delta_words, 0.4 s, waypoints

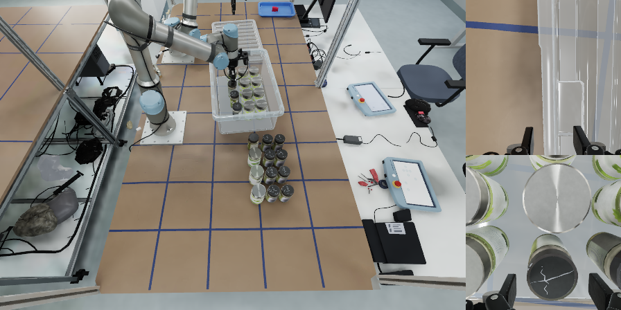R -18 868 1032, 0 100 0, 12 0 -99, 74. L -10 900 1934, 0 100 -1, 10 -1 -99, 44. Camera 997, -1 87 50, 100 2 0

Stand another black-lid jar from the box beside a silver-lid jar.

R left 1 down 39 tipaway 0 close 4 L right 0 open 1
